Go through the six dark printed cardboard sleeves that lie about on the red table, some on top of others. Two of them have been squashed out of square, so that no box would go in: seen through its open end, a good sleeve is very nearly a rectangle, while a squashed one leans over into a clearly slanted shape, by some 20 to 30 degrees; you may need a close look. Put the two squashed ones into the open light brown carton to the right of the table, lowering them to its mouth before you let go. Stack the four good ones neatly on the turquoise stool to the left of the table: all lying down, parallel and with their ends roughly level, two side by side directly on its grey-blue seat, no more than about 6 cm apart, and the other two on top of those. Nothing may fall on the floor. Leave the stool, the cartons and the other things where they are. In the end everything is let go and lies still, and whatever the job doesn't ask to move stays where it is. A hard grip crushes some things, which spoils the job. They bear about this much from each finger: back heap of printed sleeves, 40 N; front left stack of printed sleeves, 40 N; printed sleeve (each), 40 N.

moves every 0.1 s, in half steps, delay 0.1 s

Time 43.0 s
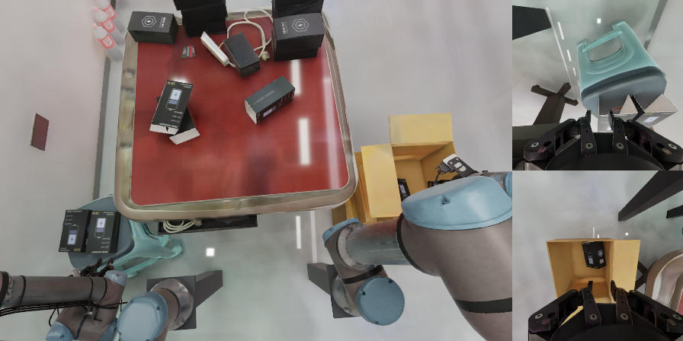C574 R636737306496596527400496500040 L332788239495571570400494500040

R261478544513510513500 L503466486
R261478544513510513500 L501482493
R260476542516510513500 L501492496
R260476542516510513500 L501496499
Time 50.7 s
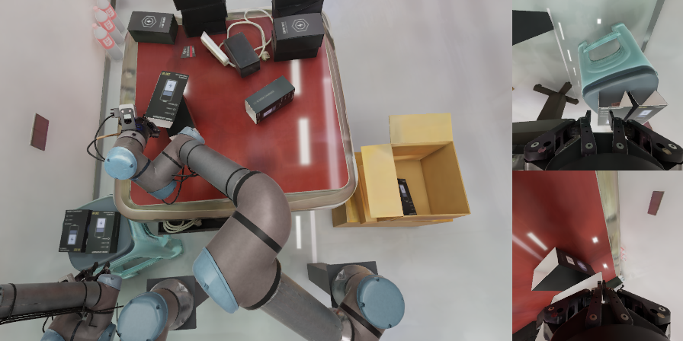C574 R393713362485563576414454521003 L333784237495571570400494500040

hold
hold
hold
R500504500
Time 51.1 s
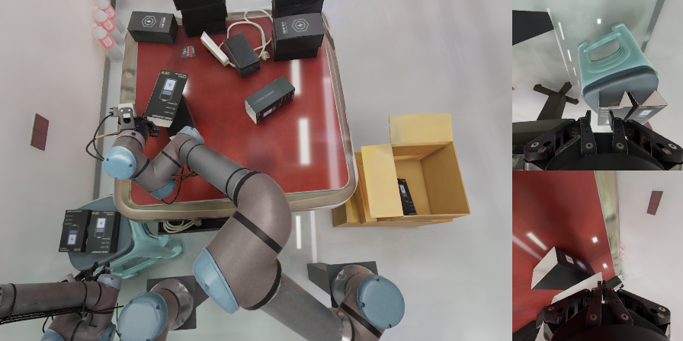C574 R393712362484563576414453521003 L333784237495571570400494500040

R500504500
R500504500
R501504499
R501504499
R501504499
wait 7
R523494494
R545490488
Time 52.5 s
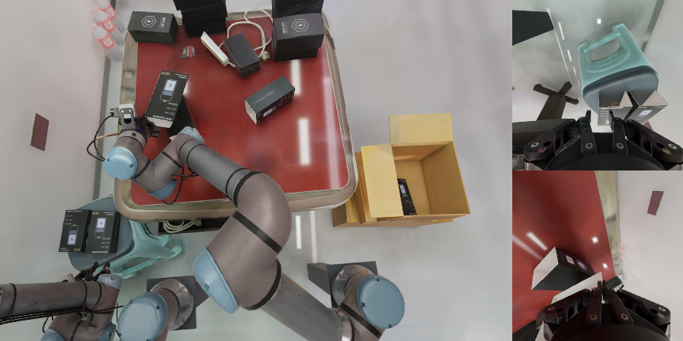C574 R393713362485563576414454521003 L333784237495571570400494500040

R594480475497498497498
R634470463496496499498
R672468453493496496498
R696466446493494496498
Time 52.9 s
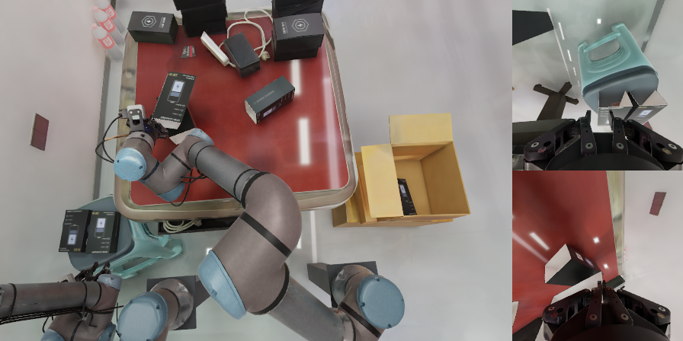C574 R405711359484564575413455521003 L333784237495571570400494500040

R710466440490494496497
R717468438490494496498
R720470435489492494498
R721472434489492494498
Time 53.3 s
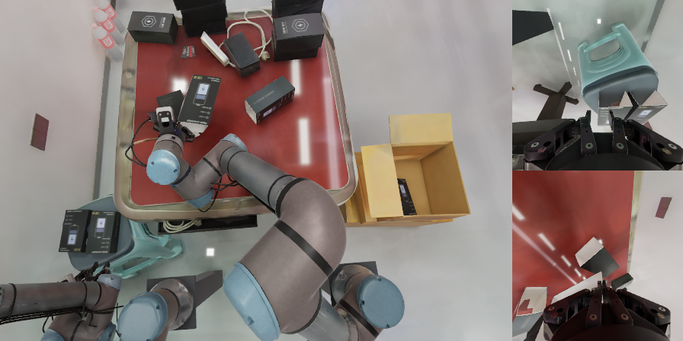C574 R430708352484568572412458520003 L333784237495571570400494500040

R723476432487492493498
R724480431487492493498
R724484431486490492498
R723488430486490492498
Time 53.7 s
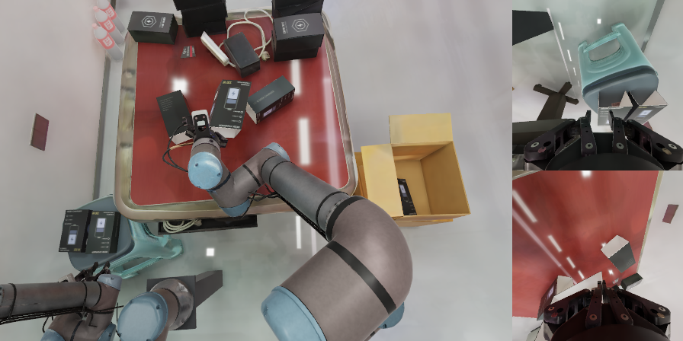C574 R457705345484572567410461520003 L333784237495571570400494500040

R723492430486490492498
R721498428484490490498
R721502428484490490498
R720506427484490490498
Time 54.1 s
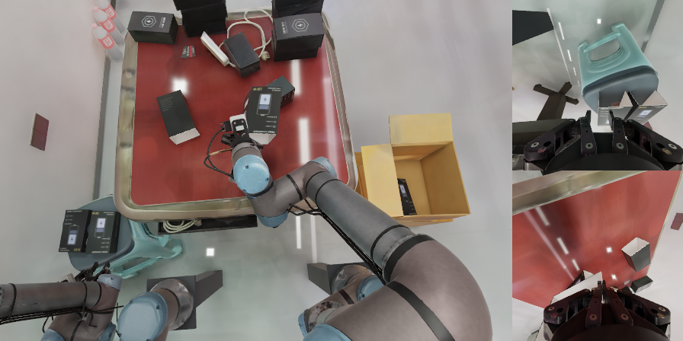C574 R484704337484577562408466518003 L333784237495571570400494500040

R720510427484488490498
R718516425484488490498
R718520425484488490498
R717524424483488489498
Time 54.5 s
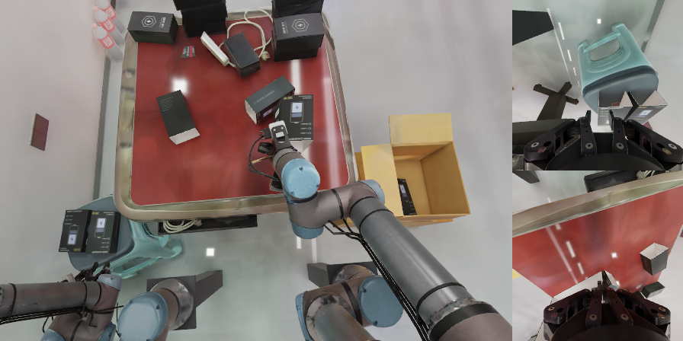C574 R511706328485582556405472516003 L333784237495571570400494500040

R716528425483490489498
R717530427483490489498
R716532428484490490498
R717534430484488490498
